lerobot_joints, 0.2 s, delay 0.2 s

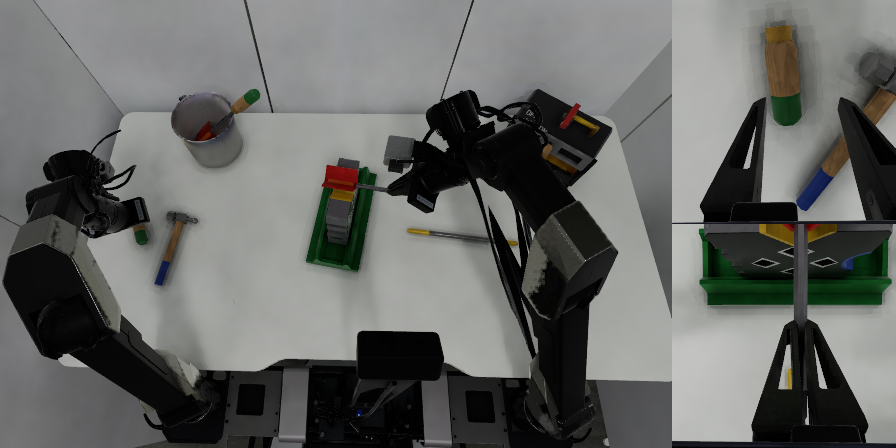R joints 29 126 -130 67 29 -44, 354 -39 167, 11 62 -77, 98 -18 0, 8. L joints 25 108 -78 42 -4 5, 326 475 61, 28 7 -96, 33 -94 3, 47. Camera 8 42 824, 39 3 -92, 3 -100 -2
{"right_j1.pos": 29.0, "right_j2.pos": 125.9, "right_j3.pos": -130.3, "right_j4.pos": 67.0, "right_j5.pos": 29.2, "right_j6.pos": -43.5, "right_grip.pos": 8, "left_j1.pos": 25.5, "left_j2.pos": 107.7, "left_j3.pos": -77.7, "left_j4.pos": 41.9, "left_j5.pos": -4.5, "left_j6.pos": 5.3, "left_grip.pos": 49}

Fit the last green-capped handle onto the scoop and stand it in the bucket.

{"right_j1.pos": 29.1, "right_j2.pos": 125.3, "right_j3.pos": -129.0, "right_j4.pos": 66.2, "right_j5.pos": 29.2, "right_j6.pos": -43.5, "right_grip.pos": 0, "left_j1.pos": 25.6, "left_j2.pos": 113.5, "left_j3.pos": -88.2, "left_j4.pos": 51.8, "left_j5.pos": -1.8, "left_j6.pos": 1.5, "left_grip.pos": 50}
